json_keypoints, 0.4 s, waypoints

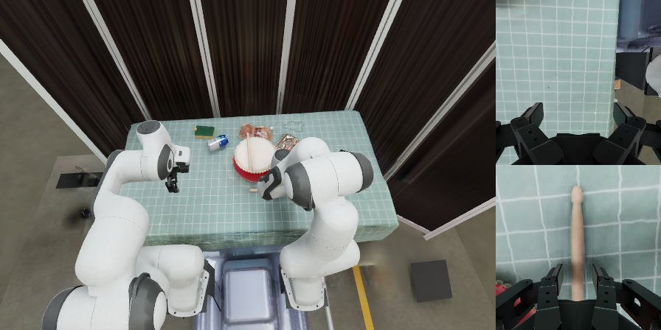R 384 -175 31, 0 0 -100, -99 11 0, 36. L 321 253 297, -4 0 -100, -100 -1 4, 85. Camera -151 -34 1202, 51 0 -86, -4 -100 -2
{"right": {"points": [383.8, -175.1, 150.8, 411.5, -177.9, 30.7, 355.8, -172.0, 30.8]}, "left": {"points": [325.8, 252.8, 416.9, 268.6, 252.1, 299.1, 373.5, 253.4, 294.9]}}

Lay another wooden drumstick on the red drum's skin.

{"right": {"points": [384.8, -175.1, 140.2, 412.4, -177.7, 20.2, 357.0, -172.2, 20.2]}}
